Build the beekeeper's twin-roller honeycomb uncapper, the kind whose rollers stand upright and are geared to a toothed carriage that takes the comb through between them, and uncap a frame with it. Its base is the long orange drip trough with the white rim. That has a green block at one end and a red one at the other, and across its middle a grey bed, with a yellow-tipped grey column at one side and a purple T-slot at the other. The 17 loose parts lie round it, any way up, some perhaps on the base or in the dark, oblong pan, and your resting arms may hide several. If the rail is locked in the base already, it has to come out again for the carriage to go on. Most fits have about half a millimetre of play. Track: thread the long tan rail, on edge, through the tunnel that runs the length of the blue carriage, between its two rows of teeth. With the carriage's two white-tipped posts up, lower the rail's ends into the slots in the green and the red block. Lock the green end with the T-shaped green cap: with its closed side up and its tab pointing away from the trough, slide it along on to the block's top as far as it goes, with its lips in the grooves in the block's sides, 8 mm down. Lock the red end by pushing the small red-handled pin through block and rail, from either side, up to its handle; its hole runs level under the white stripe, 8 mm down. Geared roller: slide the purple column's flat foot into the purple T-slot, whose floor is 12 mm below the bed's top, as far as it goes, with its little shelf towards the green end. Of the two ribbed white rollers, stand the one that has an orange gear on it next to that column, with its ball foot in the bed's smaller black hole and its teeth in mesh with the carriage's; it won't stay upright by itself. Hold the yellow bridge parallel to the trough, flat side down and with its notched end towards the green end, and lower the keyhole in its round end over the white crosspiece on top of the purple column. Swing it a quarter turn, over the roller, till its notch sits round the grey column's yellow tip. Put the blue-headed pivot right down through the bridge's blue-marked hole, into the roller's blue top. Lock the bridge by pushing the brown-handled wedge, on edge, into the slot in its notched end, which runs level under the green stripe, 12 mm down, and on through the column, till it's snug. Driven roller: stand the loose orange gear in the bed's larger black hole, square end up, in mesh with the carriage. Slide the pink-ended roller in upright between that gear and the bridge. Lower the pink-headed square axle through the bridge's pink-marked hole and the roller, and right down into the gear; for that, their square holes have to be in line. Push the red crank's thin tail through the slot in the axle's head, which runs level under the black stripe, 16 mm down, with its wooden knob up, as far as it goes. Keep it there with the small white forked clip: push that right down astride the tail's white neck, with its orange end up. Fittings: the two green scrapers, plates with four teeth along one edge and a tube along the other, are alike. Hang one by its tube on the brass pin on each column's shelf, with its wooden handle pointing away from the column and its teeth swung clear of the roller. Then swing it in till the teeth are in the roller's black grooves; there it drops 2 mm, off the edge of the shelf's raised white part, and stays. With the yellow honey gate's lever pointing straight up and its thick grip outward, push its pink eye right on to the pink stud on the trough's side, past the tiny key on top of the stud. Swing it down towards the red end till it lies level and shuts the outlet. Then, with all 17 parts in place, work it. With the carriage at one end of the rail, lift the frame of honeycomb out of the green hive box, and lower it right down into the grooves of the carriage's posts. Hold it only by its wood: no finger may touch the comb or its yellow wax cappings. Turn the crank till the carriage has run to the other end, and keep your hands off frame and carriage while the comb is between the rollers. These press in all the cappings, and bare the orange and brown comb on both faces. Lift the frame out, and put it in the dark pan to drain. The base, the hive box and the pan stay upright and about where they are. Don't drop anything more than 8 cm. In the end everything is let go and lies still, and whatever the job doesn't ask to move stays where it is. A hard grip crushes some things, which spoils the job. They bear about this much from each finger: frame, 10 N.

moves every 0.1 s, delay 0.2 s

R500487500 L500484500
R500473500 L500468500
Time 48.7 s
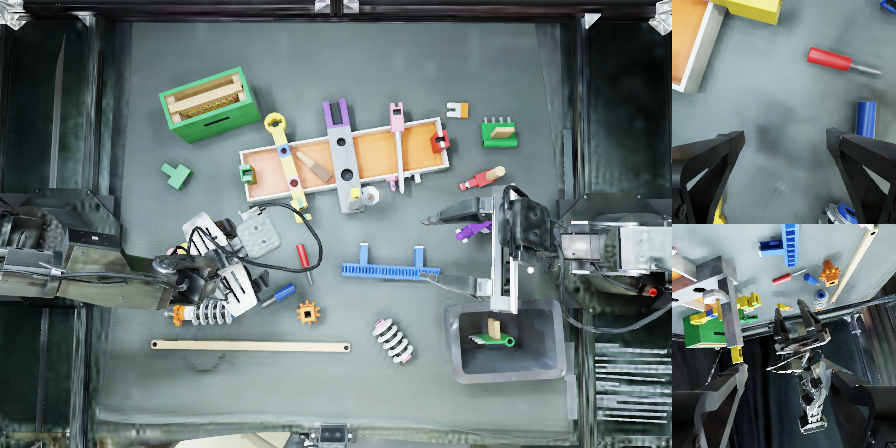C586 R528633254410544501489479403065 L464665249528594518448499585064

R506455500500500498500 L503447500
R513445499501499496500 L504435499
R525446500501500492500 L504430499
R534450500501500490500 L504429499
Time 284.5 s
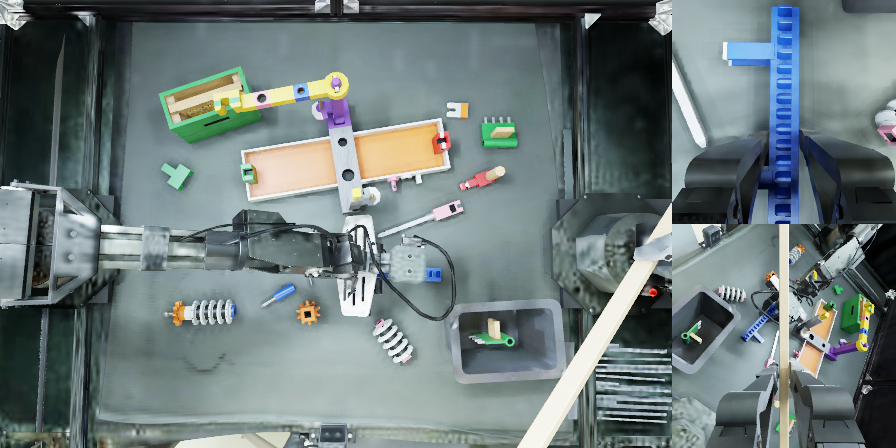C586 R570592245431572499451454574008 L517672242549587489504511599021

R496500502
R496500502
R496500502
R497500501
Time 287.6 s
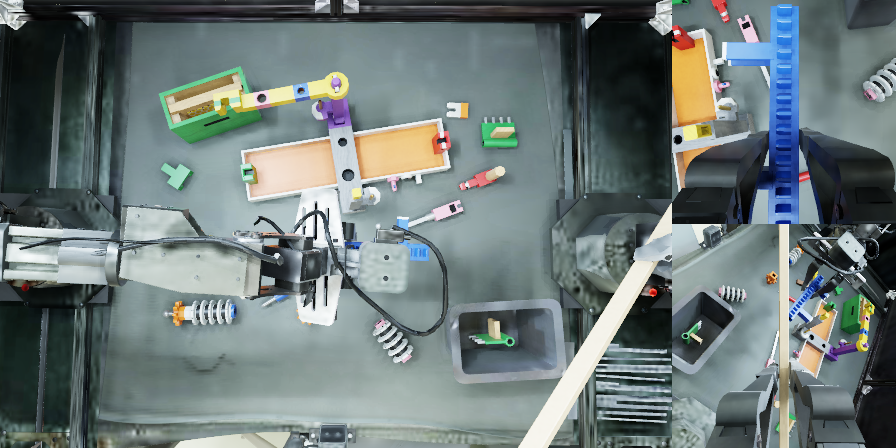C586 R570592245431572499451454574008 L501633253546588514502484599021

R497500501 L480483524513495502490
R496500501 L480484525514495501490
R496500501 L477485531517493502490
R497500501 L483487523513495501490
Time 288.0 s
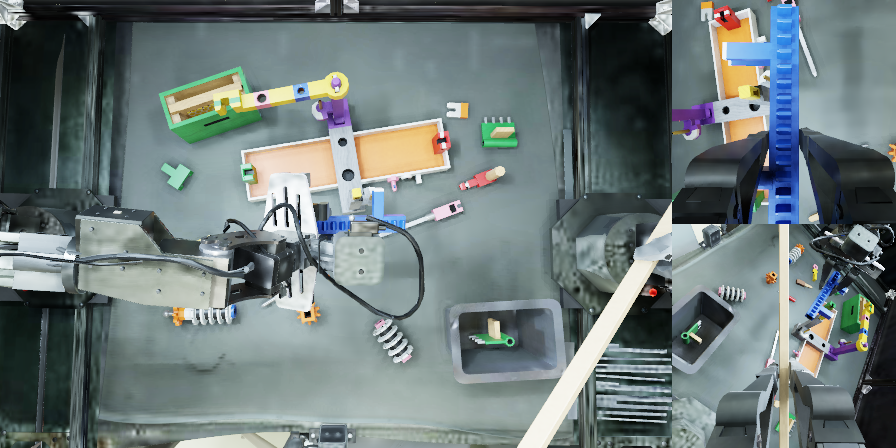C586 R570592245431572499451454574008 L493629261540586531498467594021

R496500501 L484488524514495501490
R496500501 L481488528517493501490
R497500501 L479486532520492501490
R496500501 L480486532521492502490
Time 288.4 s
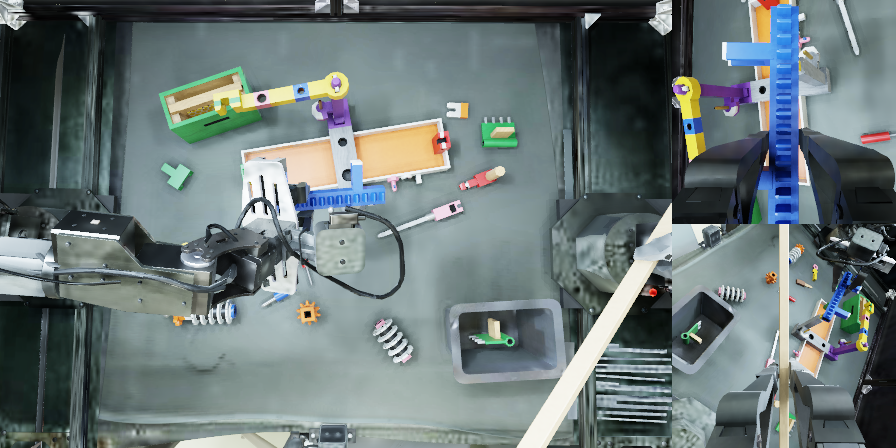C586 R570592245431572499451454574008 L486628270534580549493450587021

R496500501 L482486532522492501490
R497500502 L483487530522493501490
R497500502 L486488527522494501490
R496500502 L488489525523495501490
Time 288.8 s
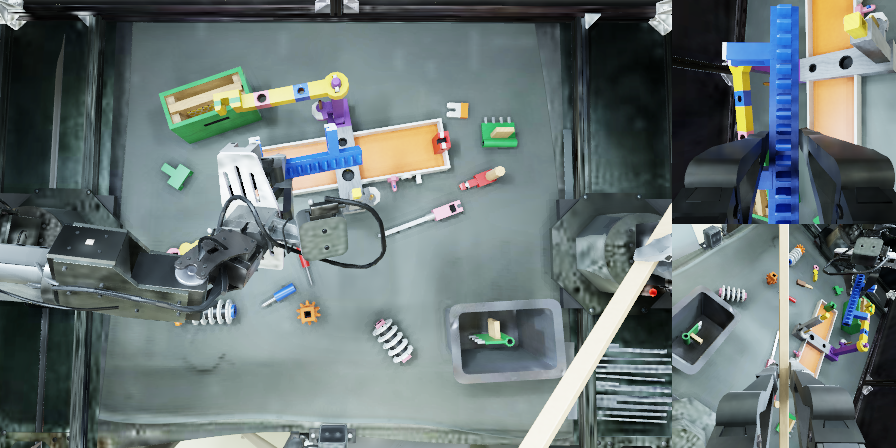C586 R570592245431572499451454574008 L480626280526567570489430571021

R496500502 L492491522524496500490
R496500501 L494493519524497501490
R496500501 L498496515524499501490
R497500501 L500497513524500501490
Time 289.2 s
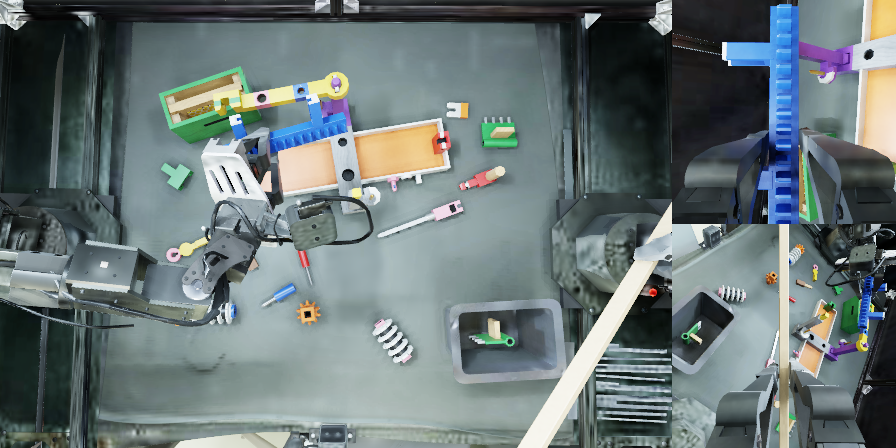C586 R570592246430572499451454574008 L476624287522546586488414550021

R497500501 L504502509524502501490
R496500501 L506505505523503501490
R496500501 L510513500523505501490
R496500502 L512520498523507502490
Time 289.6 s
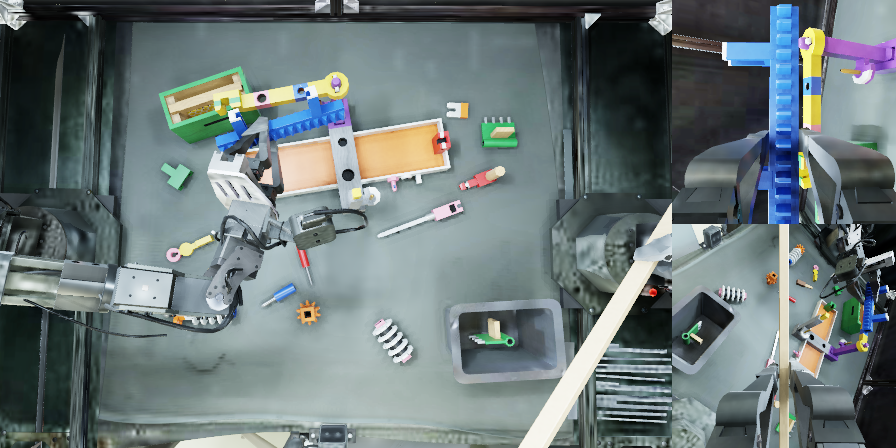C586 R570592245430572499451454574008 L476626290523523595491404525021

R496500502 L511528496518507504490
R497500501 L510532495514507504490
R497500501 L508531496511506503490
R496500501 L505520497507504501490
